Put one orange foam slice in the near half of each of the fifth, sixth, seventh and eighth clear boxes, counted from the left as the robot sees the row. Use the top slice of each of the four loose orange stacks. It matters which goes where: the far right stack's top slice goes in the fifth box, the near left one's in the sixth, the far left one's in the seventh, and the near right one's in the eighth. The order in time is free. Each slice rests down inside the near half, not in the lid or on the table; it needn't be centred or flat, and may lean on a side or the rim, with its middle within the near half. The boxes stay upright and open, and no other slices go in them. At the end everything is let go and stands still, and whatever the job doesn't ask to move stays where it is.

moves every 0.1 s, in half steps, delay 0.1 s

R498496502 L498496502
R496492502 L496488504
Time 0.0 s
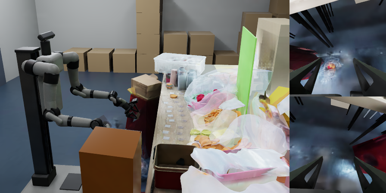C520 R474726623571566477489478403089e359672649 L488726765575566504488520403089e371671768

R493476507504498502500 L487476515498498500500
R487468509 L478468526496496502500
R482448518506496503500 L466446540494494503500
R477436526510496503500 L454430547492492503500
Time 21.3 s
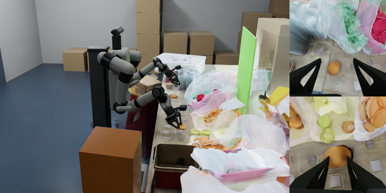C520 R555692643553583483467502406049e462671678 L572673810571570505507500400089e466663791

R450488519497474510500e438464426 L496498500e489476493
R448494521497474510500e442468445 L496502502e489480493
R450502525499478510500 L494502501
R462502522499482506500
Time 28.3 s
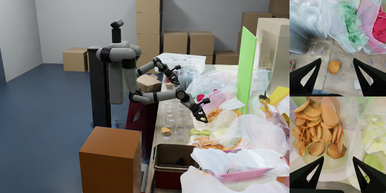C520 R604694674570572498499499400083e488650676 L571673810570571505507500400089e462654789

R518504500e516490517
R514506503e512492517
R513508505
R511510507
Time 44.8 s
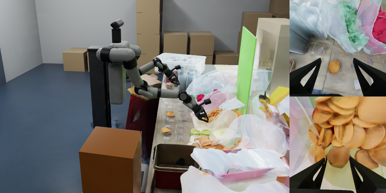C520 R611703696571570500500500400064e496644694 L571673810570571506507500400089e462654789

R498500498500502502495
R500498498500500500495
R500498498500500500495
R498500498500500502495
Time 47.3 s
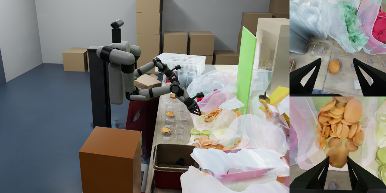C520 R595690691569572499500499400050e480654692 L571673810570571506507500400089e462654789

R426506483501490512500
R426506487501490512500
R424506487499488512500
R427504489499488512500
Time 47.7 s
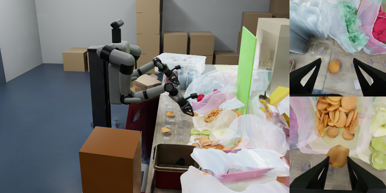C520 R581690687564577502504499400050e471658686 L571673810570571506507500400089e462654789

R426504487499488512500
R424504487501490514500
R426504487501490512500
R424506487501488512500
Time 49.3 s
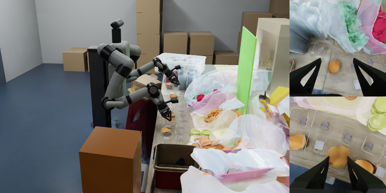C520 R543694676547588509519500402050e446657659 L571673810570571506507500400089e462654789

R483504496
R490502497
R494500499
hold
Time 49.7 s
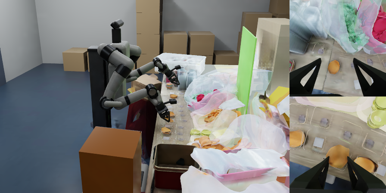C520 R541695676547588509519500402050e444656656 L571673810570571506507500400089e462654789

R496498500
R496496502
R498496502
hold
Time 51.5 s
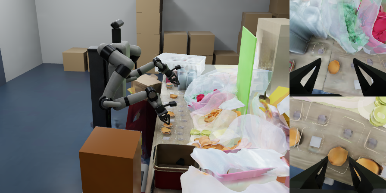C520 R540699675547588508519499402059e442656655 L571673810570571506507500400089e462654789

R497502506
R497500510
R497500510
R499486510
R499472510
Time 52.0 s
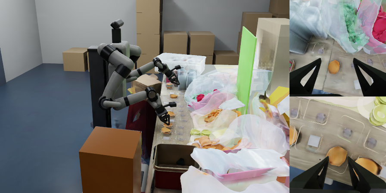C520 R540700674546588507520498402054e443655655 L571673810570571506507500400089e462654790

R501446506 Le497492512
R502430504 Le489472513
R507442491
R501454468498504500506 L492502505
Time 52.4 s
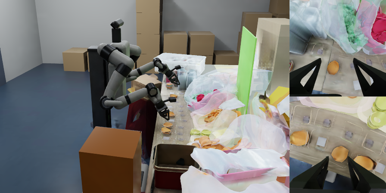C520 R540691676546588510520500402054e444653653 L571673810571571505507499400089e461652790

R495456446500506500506 L492504505
R494456442500506498500 L488508505
R491470449502504500508 L484514506500502502495
R490480439502506500508e486470457 L483520508500502502495e479490512
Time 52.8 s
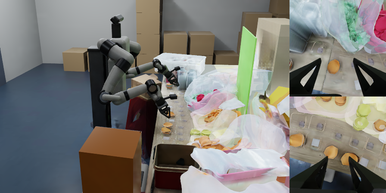C520 R540683666548588506516499401061e442644648 L570675811571571505508500400088e457646790

R493486430502508500505e486482461 L479532508e477500512
R491496429500508500508 L477544510500502500495
R489500435502506500508 L474552517502502500495
R490500443502506500505 L469556513500504502495
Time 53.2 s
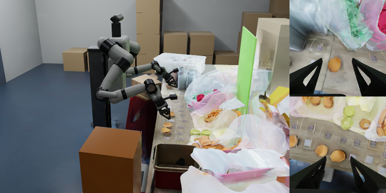C520 R539679652550587504510499400071e440639641 L567681812571571504506499400081e453644791

R493504467e492502499 L481536508
R493506475502502502505e494506503 L486532505
R495504470502504502505 L492532505
R497500466 L488540501
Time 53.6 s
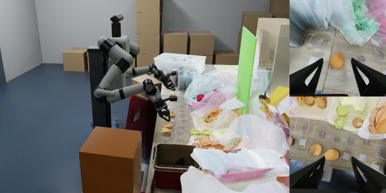C520 R538678644550587503508499400077e437637640 L563688814571570504506500400078e449644791

R493504475 L490534499
R494506482502502502500 L494522501
R495506488 L496518500
R497506492 L498520498
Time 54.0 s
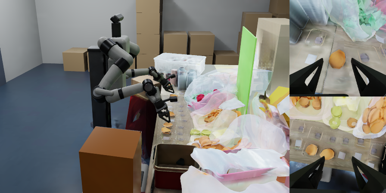C520 R538677639550586501505499400078e437637639 L562693814570571504506500400078e448644791

R497506490 L498522498
R497506492502502500500 L498520498
R497504492 L498518500
R498506496 L498514498
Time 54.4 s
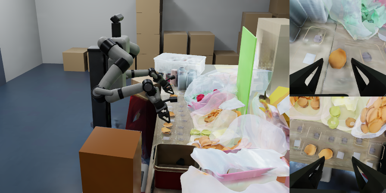C520 R538677637550586501505498400078e436636638 L561696815570571504506500400078e448644791

R498506500 L500508498
R498506502 L500504498
R498506502 L500504498
R498506502 L500504498
R498506502 L500504498
R500506500 L500504498
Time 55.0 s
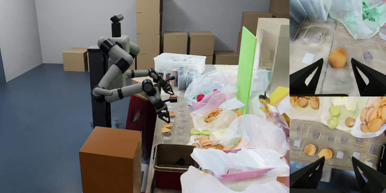C520 R538677637550587501504499400078e436636638 L561697815570571504506500400078e448644791

R500504498 L500504498
L500504498
hold
hold
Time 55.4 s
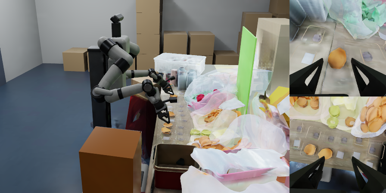C520 R538677636550587501504499400078e436636638 L561697814570571503505500400078e448644791

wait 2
L498514500
L498522500
L498522500
L500514500
L500514500
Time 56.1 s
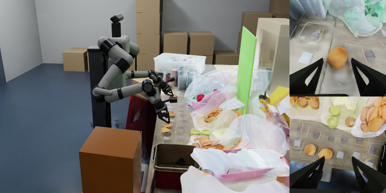C520 R538677636550587502504499400078e436636638 L561700814570571503505500400078e448644791

L500514500
L502514500
L504512500
L504508500500502500495
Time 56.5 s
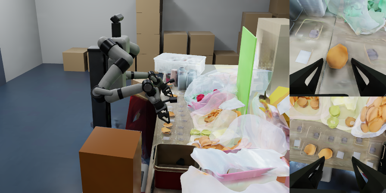C520 R538677636550587502504499400078e436636638 L560703814570571503505500400078e448644790

L504500502500502500495
L506498501500500498495
L506498501500500498495
L504498502500500498495
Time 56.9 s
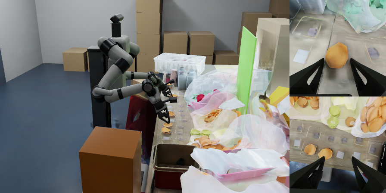C520 R538677636550587502504499400078e436636638 L560704814570572503504500400072e448644790

L504498502500500500495
L504498502500500500495
L504498502500500500495
L504496502500500498495
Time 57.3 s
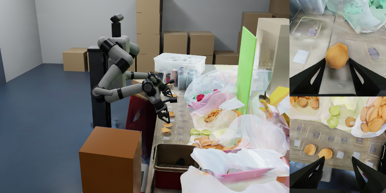C520 R538677636550587502504499400078e436636638 L560704814570572503504499400064e448644791

L504496502500498498495
L504498502500498500495
L504498502500498500495
L504498502500500500495
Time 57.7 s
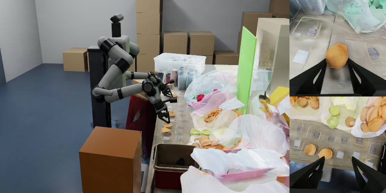C520 R538677636550587502504499400078e436636638 L560704814570572502504499400056e448644791

L504498502500500500495
L504496504500498498495
L506496501500498498495
L504498502500498500495
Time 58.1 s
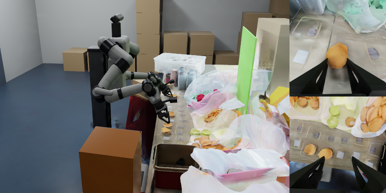C520 R538677636550587502504499400078e436636638 L560704814570572502504499400049e448644791

L504498504500500500495
L506496501500500498495
L506496501500500498509
L504498502
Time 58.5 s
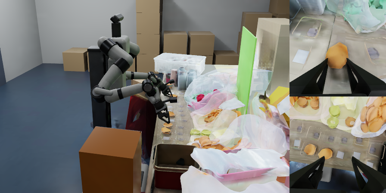C520 R538677636550587502504499400078e436636638 L560704814570572502504499400048e448644791

L504498502
L504498502
L504498502
L504498502
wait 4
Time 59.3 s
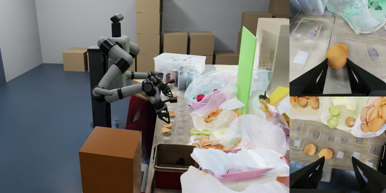C520 R538677636550587502504499400078e436636638 L560704814570571502504499400049e448644791

hold
L500488500
L500474500
L499446490
L494432480500500502500
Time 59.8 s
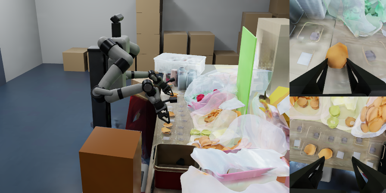C520 R538677636550587502504499400078e436636638 L561701814571571502504499400049e448644791

L488454457503506506500
L484486437503510508500
L481508428501510508500
L479510430501510508500
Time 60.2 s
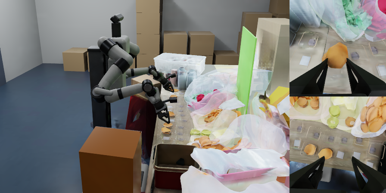C520 R538677636550587502504499400078e436636638 L561689806570572500500500400049e447644791

L483508429501510508500
L483510427501512508500
L483510429503512508500
L483508431503512508500
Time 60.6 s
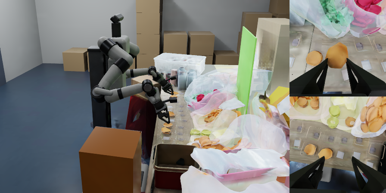C520 R538677636550587502504499400078e436636638 L559690789566575493490499400049e446644790

L485508429503510508500
L489504431503510506500
L491500431503512506500
L493498432504512504500
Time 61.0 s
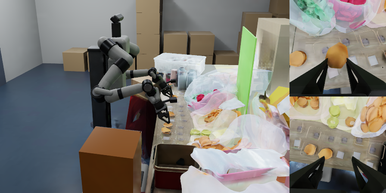C520 R538677636550587502504499400078e436636638 L556691774561578487482498402049e446645789

L493500430505512506500
L493502430505510506500
L495498432504510504500
L495498432502510504500
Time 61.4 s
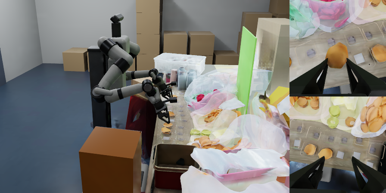C520 R538677636550587502504499400078e436636638 L554692759556581484473499404049e450645788

L495498432502510504500
L495498432502510504500e519516468
L493502432504510504500e518516462
L493502426501512506500
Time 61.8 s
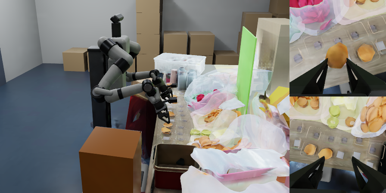C520 R538677636550587502504499400078e436636638 L552691745553583481466500406049e455647784

L495502426501512506500
L499498434504510504500
L495500430504510504500e522512454
L495500430504510504500e519512450
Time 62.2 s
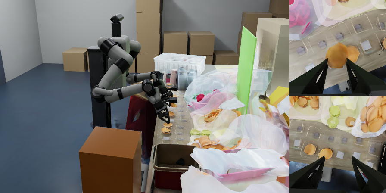C520 R538677636550587502504499400078e436636638 L551691730547585477457499410049e460649778

L492500424501510506500
L494500424502512504500
L497498430504510502500
L496504438504508504500e517506452
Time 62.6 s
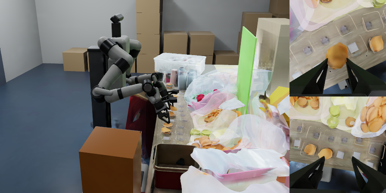C520 R538677636550587502504499400078e436636638 L549692715542587475450499413049e464650770

L499506446502506504500e509506453
L497506452500506502500
L494504460
L497504472502504500500
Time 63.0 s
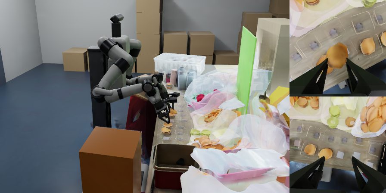C520 R538677636550587502504499400078e436636638 L548693705539588474446499416049e467650762

L500506478
L502508484e495504474
L501508486e489504475
L494508480
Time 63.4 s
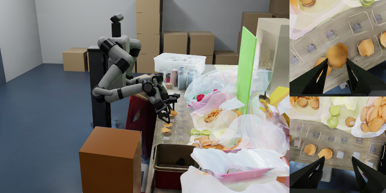C520 R538677636550587502504499400078e436636638 L549693702540589476445502417049e468650759

L488512479
L492512483498500502500
L495508486
L495506492
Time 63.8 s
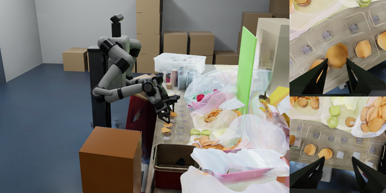C520 R538677636550587502504499400078e436636638 L548695699538589474444500417049e467650757

L496504496
L496504496
L496504496
L496504496
L496504496
L496504496
L496504498
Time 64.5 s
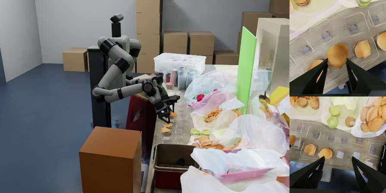C520 R538677636550587502504499400078e436636638 L548695698538589474444500417049e467650756

L498504500
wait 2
L500516496
L499528492
L500532496
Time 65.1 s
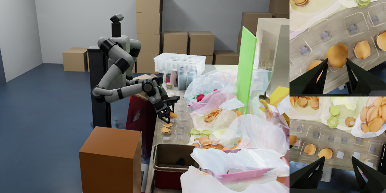C520 R538677636550587502504499400078e436636638 L547696697538589474444499417049e467650756

L500528502
L504518504502500500514
L500510504
L502502504
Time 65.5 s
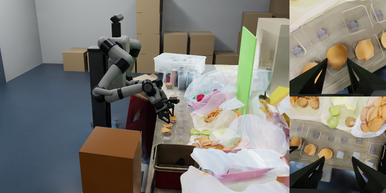C520 R538677636550587502504499400078e436636638 L547700697538589474444500417053e466651756

L504500504500500500495
L504502504500500500495
L502502504500500500495
L502502504
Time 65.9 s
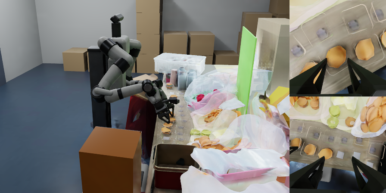C520 R538677636550587502504499400078e436636638 L547701697538589474444500417056e466651756

L502502504
L502502504
L502492504
L502480502e497502492
L502454502
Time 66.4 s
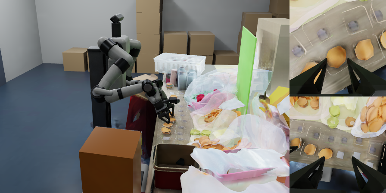C520 R538677636550587502504499400078e436636638 L547700697538589474444499417055e466651756

Re502504500 L500464498e506502497
L499456492
L500446516502500500506
L501424530500500498506
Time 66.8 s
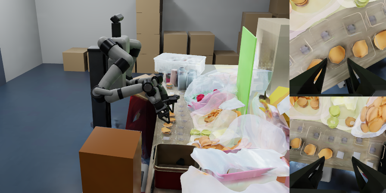C520 R538677636550587502504499400078e436636638 L547692698537589474444499417056e467650755

L504446538500500496517
L495480535502500500514
L493498527502502502508
L496496524
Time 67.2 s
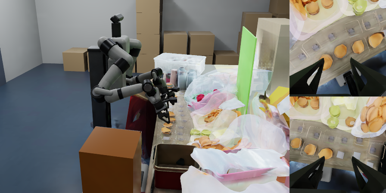C520 R538677637550587502504500400078e436636638 L546682703538588473444499417073e468650759

L502494524
L502498518
L502496516502500500507
L502496516502500500507
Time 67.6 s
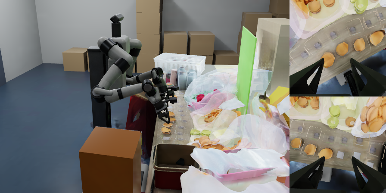C520 R538677637550587502504500400078e436636638 L546681706538589473444498417074e469650763

L504496522
L502496520
L501498514
L503498508
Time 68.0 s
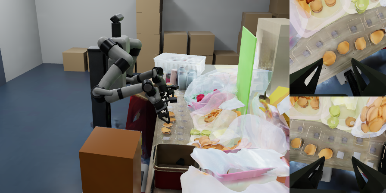C520 R538677637550587502504500400078e436636638 L546680708538589473444498417079e469650766

L503500506
L505500506
L505502506
L505500506
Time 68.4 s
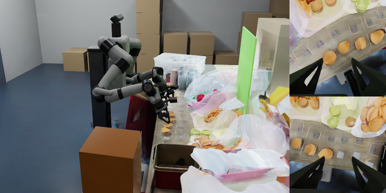C520 R538677637550587502504500400078e436636638 L546680709538589473444499417079e470650766

L503500506
L502502504
L502502504
L502502504
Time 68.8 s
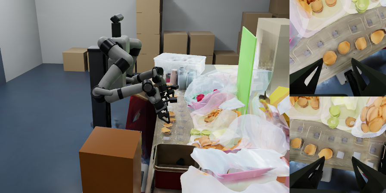C520 R538677637550587502504500400078e436636638 L546680709538589473444499417079e470650766

L502500504
L502500504
L502502504
L502502504
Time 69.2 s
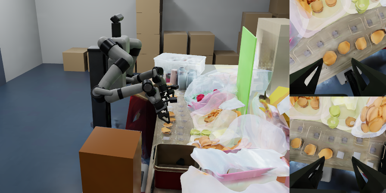C520 R538677637550587502504500400078e436636638 L546680709538589473444499417079e470650766

L502502504
hold
hold
hold
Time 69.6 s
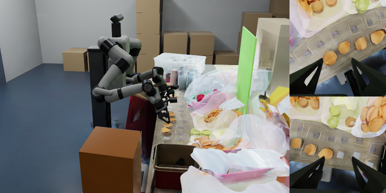C520 R538677637550587502504500400078e436636638 L546680709538589473444499417079e470650766

done
